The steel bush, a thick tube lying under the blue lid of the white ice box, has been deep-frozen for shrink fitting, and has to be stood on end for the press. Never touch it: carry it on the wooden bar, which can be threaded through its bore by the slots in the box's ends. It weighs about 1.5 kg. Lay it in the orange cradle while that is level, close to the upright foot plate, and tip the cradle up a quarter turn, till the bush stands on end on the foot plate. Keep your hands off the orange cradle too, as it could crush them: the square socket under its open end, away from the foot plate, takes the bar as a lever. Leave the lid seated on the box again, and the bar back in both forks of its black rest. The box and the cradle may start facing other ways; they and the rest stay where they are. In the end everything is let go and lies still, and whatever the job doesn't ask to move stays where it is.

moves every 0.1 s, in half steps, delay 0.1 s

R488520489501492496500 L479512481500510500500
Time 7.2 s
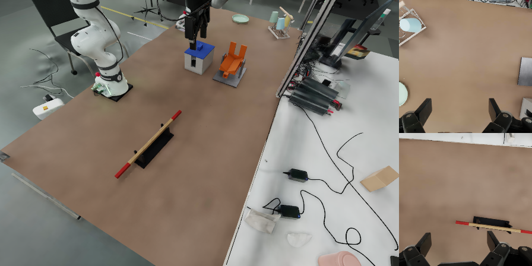C554 R505588408509600496462499407088e400548469 L623589663506600494468496405087e512547712

R476540482502482491500 L460524464500518500500
R475538483502484491500 L458524466500518500500
R461546484505482488495 L444528458501522499500
R454546489508478485495 L434530457500526497500
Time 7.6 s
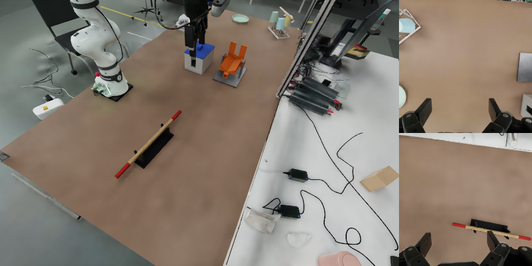C554 R504594403511599496470500405088e398548469 L620592658504600494461496408087e510546712

R450552487507474483495 L421532454501530496500
R454542494508480485500 L431524466501526496500
R453544493506480484500 L430526467501526496494
R456548493506476484500 L430528467501528496494
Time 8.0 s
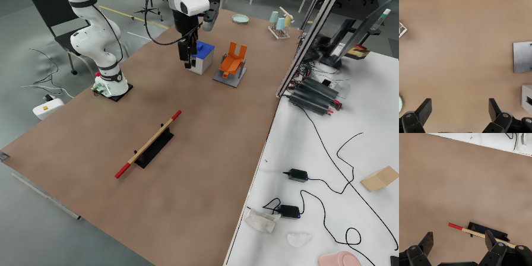C554 R499601400516599500480503402083e393546471 L612597651503600494451496413087e507546712

R454554489506472481500 L424534462501530496494
R460542494506478484500 L436528470501524496500
R460544491506480484494 L434528469501526496500
R460544491505478483494 L433530467500528494500
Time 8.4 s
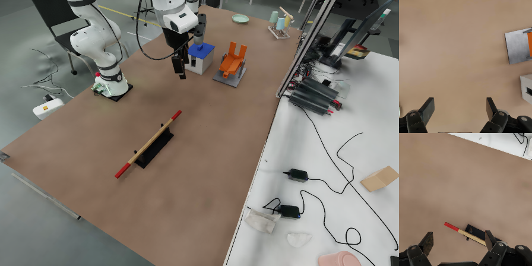C554 R493610396521598506494507400082e389545472 L603602643502600495439497421081e502545713

R460550488506474481494 L427534459500532494500
R464538492506480484500 L439526470500524494500
R463540491506480484500 L434526469501526496495
R464542489505478483500 L433528467501528496495
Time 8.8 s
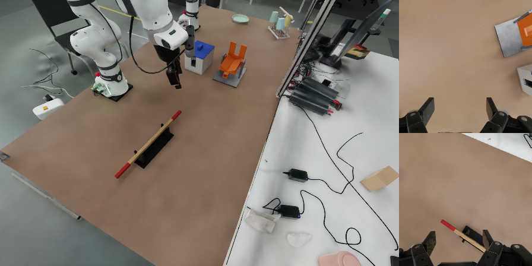C554 R488618393525596510505509401076e387545472 L595607636502600495430498429081e500545714

R461548487504474480500 L428532460501530496500
R468536491505480483500 L440524468500524494500
R467538486505480483494 L437526468498526496500
R468542485505478483494 L436526467498528496500
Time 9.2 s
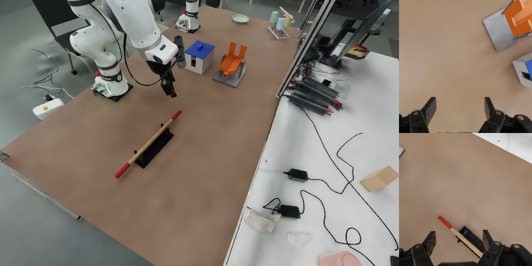C554 R482625390530594516518511402076e386545471 L586612629501600496421498439076e498544714

R468550479506474481495 L428530460498530496500
R475542480503480484500 L440524468498524496500
R476548476505480486500 L437526466498526496500
R477550474505478483500 L435526464498528496500
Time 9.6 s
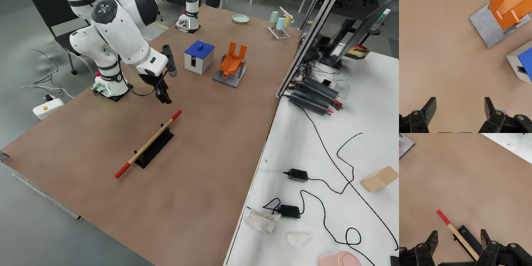C554 R476632387534592522530512405070e386545469 L578617622501600497414499450076e496544714

R473556473506474481500 L430530459500530497500
R477546477505480486500 L441522470499524499500
R475546477506480487493 L441524467499524499493
R475546480508478485493 L441528461497528497493
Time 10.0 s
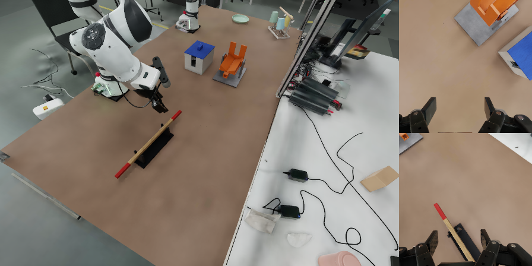C554 R471641383536589527542510410070e388547464 L569621616501600498408500461076e495544713

R472550478507474483494 L432534453499530499493
R476538479508480485500 L444528461499524499500
R477540474508478485500 L444530458499526499500
R477542472509476484500 L445534454499528499500
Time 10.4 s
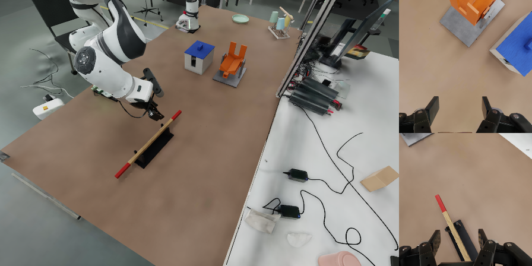C554 R465650380538586534554510416063e392549459 L559626609501600498403501475069e495544712

R475546467507474483500 L439540446500530500500
R481538470508480485500 L450534453500524500500
R480542469508480485494 L449534452500526500500
R480542469508476485494 L449534449500528500500
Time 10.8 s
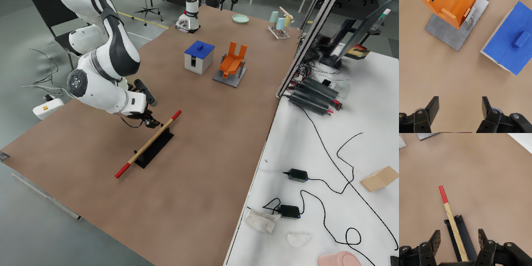C554 R461657377538583540563508423063e395552453 L551630603501600498401501486069e495545710

R474548466507474483494 L443536444500530500500
R481536470506480484500 L455530455501524499500
R481540467506480484500 L452530452500526497493
R480542469507478483500 L453530448500528497493
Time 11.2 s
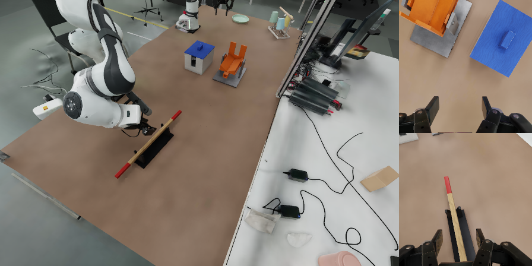C554 R455666373537580547573506432057e399557444 L542636596500600499400500500069e497545706

R477546466507474483500 L447534442501532496493
R484536470508480485500 L460526451501526496500
R488532471506484487495 L459528447501526496500
R494526476506484487495 L457528443501528496500
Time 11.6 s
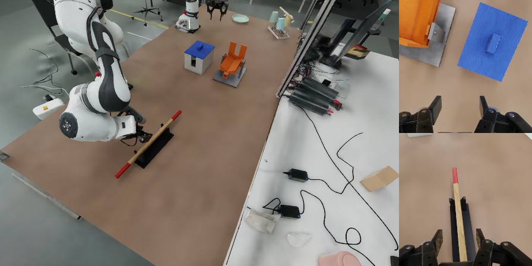C554 R450673370536577553580504440057e401562437 L534641590500600499401500512062e498546702

R496522478506484487500 L449532436503532497500
R500514482505488488500 L460526446501526499500
R502506486504494490500 L457528443501528499500
R506498490504496493500 L461526444500528497500
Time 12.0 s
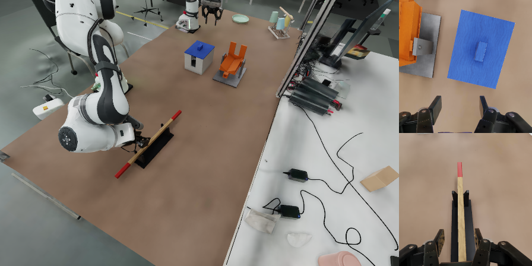C554 R448677368535575556584502446052e402567432 L526646583500600500403500524062e500548697

R510490495504498493500 L460526446500526497500
R511486496502500494500 L463522448500524497500
R510488498502500494500 L473516458500518497500
R508490499502500494500 L481512464500516497495
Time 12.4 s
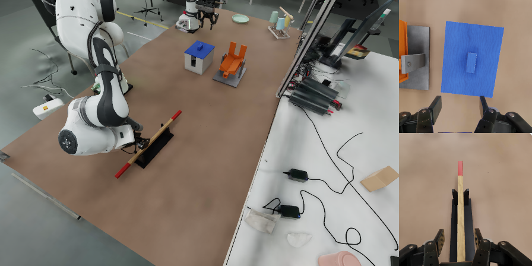C554 R448678367534575557585501447052e402568430 L519650577500600501406499535062e502550691

R507492498502500494500 L485510468500514497495
R504494498 L487508472498514496495
Re487500494 L488506474498512496500
Re488500495 L489504477500512497500
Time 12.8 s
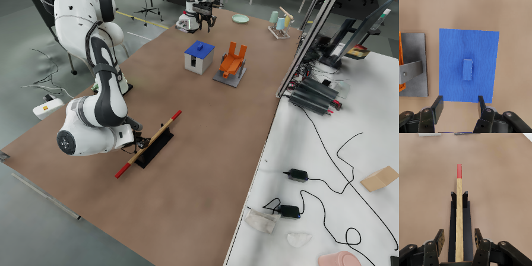C554 R448676367536573558585500447052e401568430 L516652574500600501409499540057e503551688

L489504477500510497500
R496504499 L491504476500510497500
R496504499 L492504479500510497500
R497504500 L495502482500508497500
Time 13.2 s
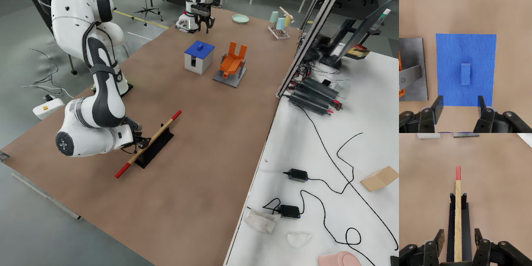C554 R449676367538572558585499447052e400568429 L514653572500600501410499543057e503552686

R497504500 L499500486500506497500
R496504499 L502498489
R496504499 L502496491
R496502499 L502496491
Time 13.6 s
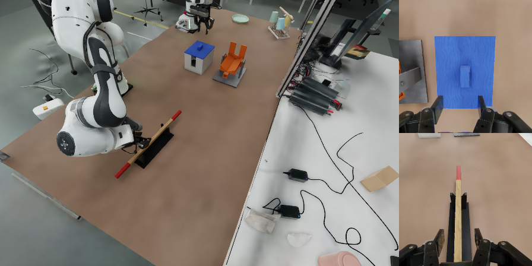C554 R449676367537572558585499447052e400568429 L513654571500600501411499545057e504552685

L501498493
L501500496
hold
hold
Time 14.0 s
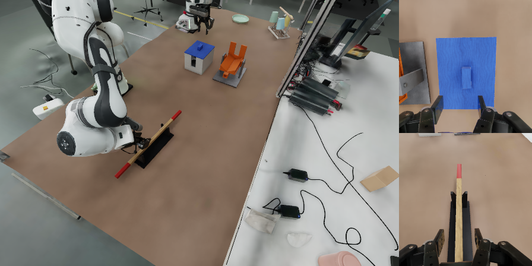C554 R449677367536573558585500447052e400568429 L513653570501600501411501546057e504553685

hold
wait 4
R497526500 L497520500
R496552499 L493544496
R493578499 L488572495
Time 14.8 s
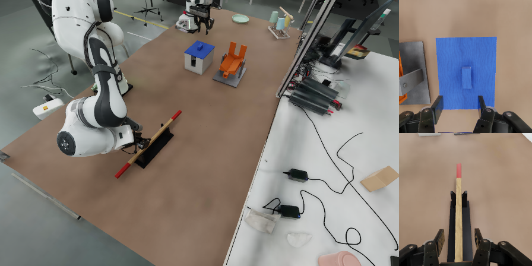C554 R448677366536573557585500447052e400569429 L513654570501600502411500546057e504553684

R492592501 L484590491
R492588501 L484592491
R496570502 L485582492
R500550500501500493500 L488566495496496499500
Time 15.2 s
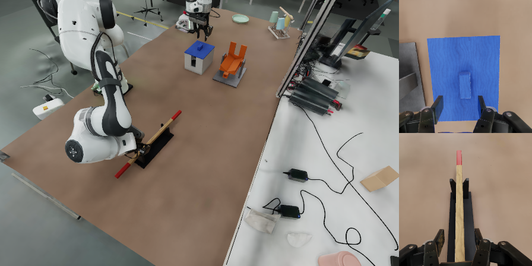C554 R447691366534574558585503447052e402573425 L512667569500600503412499548057e507556680

R504534498501500493500e486516480 L490550496496494499500
R505524497499500492500e483512483 L493540499496494499500
R504516496499500492500 L494526500497494497500
R497510497 L496524502497494497500
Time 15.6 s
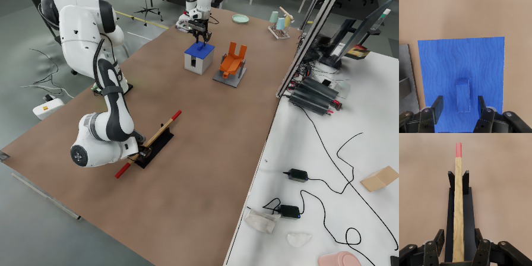C554 R448695367535574558585502447052e402575423 L511673568500600502412499548057e508558677

R496508499 L496522502496494496500
R497508500 L497524503496494496500
R497508500 L497526503497494497500
R497508500 L499528504497494497500
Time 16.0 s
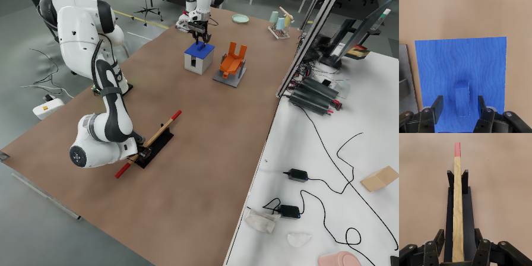C554 R448695366536573558584501446052e401575422 L511676568500600502412499548057e509558676

R497506500e484502491 L499524501497494497500
R497504500e484502494 L499518501497494497500
L499514501497494497500
L499508501497494497500
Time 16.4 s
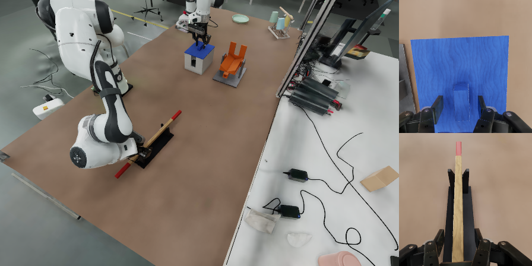C554 R447696366537573558585500447052e400576422 L511678568500600503412499548057e509559675

L499506501496494496500
L499506501496494496500
L500506503497494497500
L500506506
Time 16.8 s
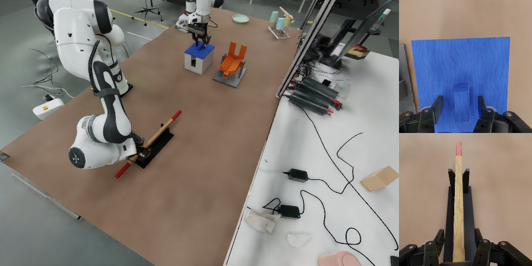C554 R447696366537573558585499447052e399576421 L511679568500600502412499547057e509559675

L500502506
L502498504
L502496504
L502494504
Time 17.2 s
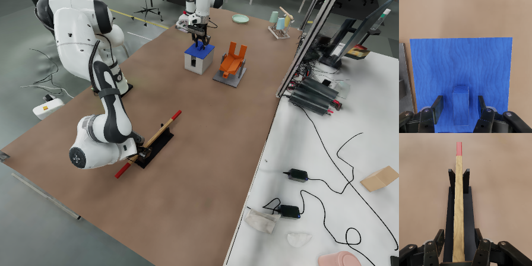C554 R447696366537573558585499447052e399576421 L510680568501600501411500546057e509559675

L502494504
L502494504
L500494503
L500496503
hold
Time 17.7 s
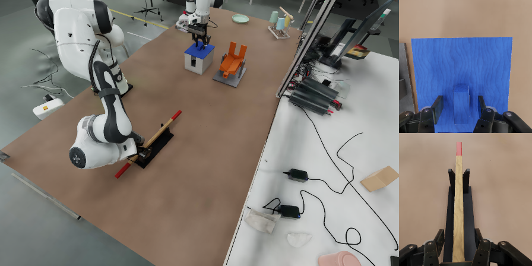C554 R447696366537573558585499447052e399576421 L511679568501600501411500546057e508559675

hold
hold
hold
hold
R500500500501500501460 L500500500500500500460
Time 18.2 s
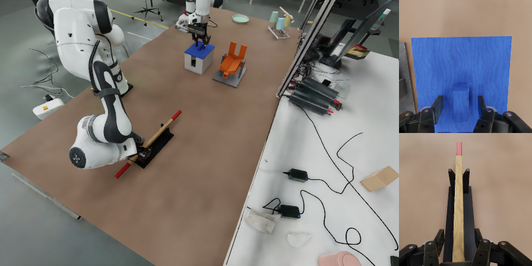C554 R447696366537573558585499447052e399576421 L511679568501600501411501546057e508559675

R500500500501500501460 L500500500500500500460
R500500500501500501460 L500500500500500500460
R501500501500500500467 L500500500500500500460
R501498501500500500483 L500500500500500500474
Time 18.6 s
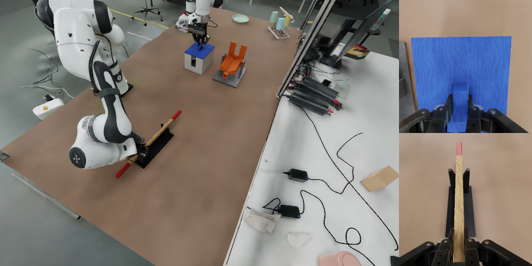C554 R447696366536573558585500447017e399576421 L511679568501600501411501546024e508559675

R501498501500500500483 L500502500500500500476
R501498501500500500483 L500500500500500500476
L500500500500500500476
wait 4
R500470500 L499472501
R500440500 L500444503
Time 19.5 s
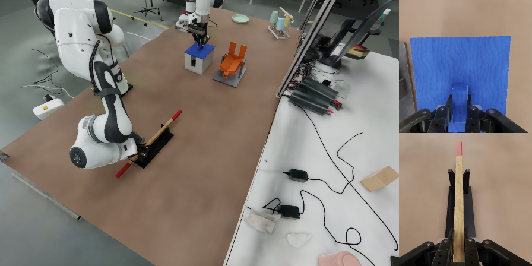C554 R447696366536573558585500447017e399575422 L511679568501600501411501546023e508558676

R500420518 L516436527
R499410537 L528432549
R497422548 L535444560
R497452575 L541464577
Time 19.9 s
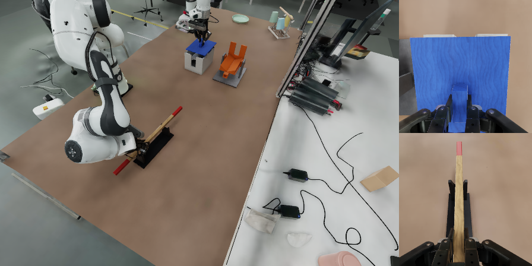C554 R449685368537573557585499447017e398570427 L514671572503600501411503545023e506555681

R497480594503498500490 L544480587500504506490
R498500608 L544490589500504506490
R498508584 L531492565498504506490
R501510584499498499490 L531490562496502504490
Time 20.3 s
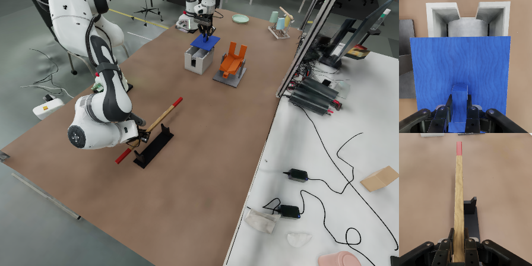C554 R449682380535573559585501448017e397563434 L522670585503600503411501545023e504551689

R505506585 L533490562495502503490
R507506592e478460550 L540490570495504503490
R509502575497498495490e477468541 L532488555495504503490
R508500579498498493490 L533486559495504503490
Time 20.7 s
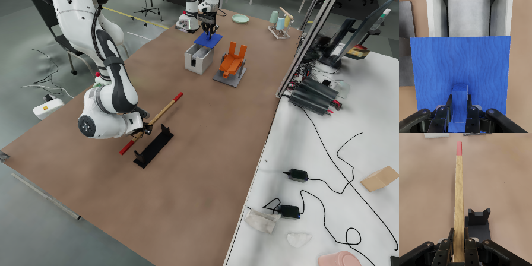C554 R449684391533573560586503449017e396559439 L527671593502600503411501545023e502548695

R503498581498500493490 L535486560495502503490
R504500589500500494490 L541486568495502503490
R504498571498502493490 L531486552495504503490
R509498575498502493490 L534486555495504503490
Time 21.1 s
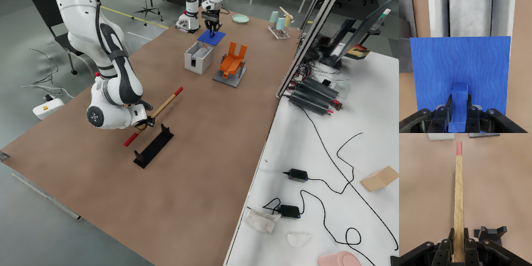C554 R450685403531573561587504451017e394555445 L534671603502600503410500545023e499547701

R515496580498502490490 L535486557493504502490
R518498591498502490490 L541488566493504502490
R517498571498502490490 L531486549493504502490
R516498576497502492490 L533486553493502502490
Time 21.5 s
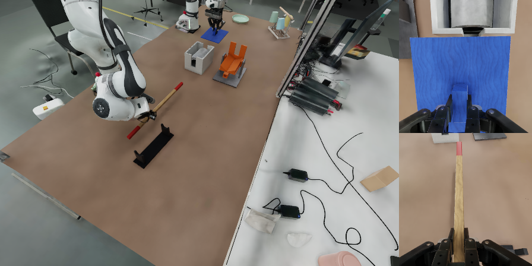C554 R450686414531572562588504452017e393552450 L540672613502600503411500545023e497545706

R517496577498502490490 L536484556493502502490
R518498588498502490490 L542486564493504502490
R516496570497502492490 L534486549494504500490
R516498573495502490490 L534494549494504500490
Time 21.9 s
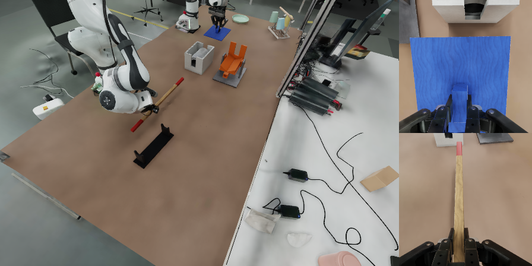C554 R451687426530572563588504453017e392550456 L546672623502600503410500544023e494545711

R517496577495502490490 L533502548494504500490
R518498588498502490490 L539510556493504502490
R516496570497502492490 L532506542493504502490
R516496573497502492490 L524526527494504500490
